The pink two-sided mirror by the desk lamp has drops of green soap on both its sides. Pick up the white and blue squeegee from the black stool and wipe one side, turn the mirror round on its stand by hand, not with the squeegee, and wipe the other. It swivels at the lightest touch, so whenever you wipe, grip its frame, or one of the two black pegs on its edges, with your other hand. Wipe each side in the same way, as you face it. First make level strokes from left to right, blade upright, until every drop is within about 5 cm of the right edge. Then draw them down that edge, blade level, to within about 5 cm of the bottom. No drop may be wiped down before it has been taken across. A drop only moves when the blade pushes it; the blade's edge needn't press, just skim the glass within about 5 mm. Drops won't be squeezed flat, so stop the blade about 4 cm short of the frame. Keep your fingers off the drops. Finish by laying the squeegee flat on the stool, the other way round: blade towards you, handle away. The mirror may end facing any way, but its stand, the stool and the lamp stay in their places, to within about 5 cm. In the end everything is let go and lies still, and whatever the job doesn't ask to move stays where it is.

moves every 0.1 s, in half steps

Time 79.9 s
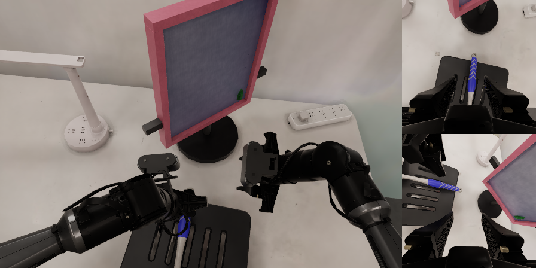C554 R529643327448579532511470595060 L492654313516592536598482502060

L496486500
L497492499
L499492498
L499492498
L499492498
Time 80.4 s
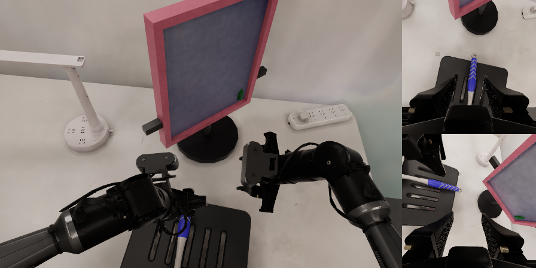C554 R529643327448579532511470595060 L492653313516592536598482502060

L500494500
hold
hold
hold
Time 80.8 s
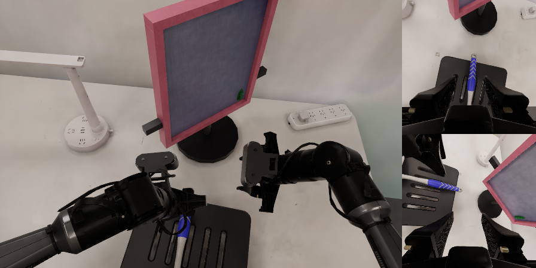C554 R529643327448579532511470595060 L492652313517592536598481502060

hold
hold
hold
hold
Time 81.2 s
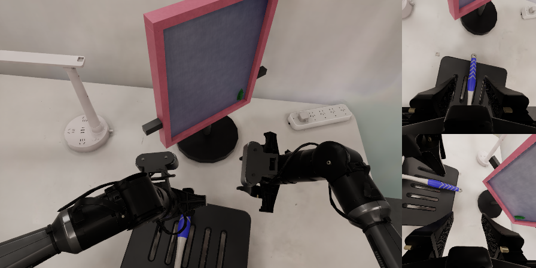C554 R529643327448579532511470595060 L492652313517592536598481502060

hold
hold
hold
hold
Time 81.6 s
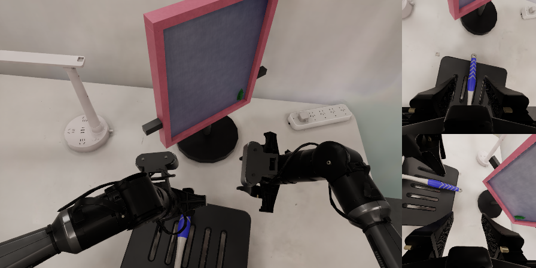C554 R529643327448579532511470595060 L492652313517592536598481502060

hold
hold
hold
hold
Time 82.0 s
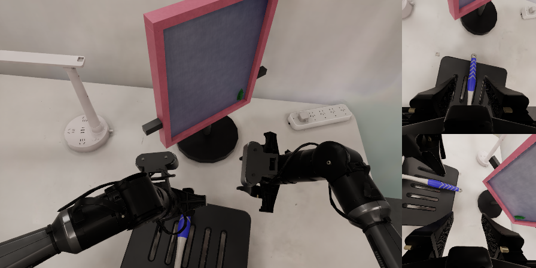C554 R529643327448579532511470595060 L492652313517592536598481502060

done
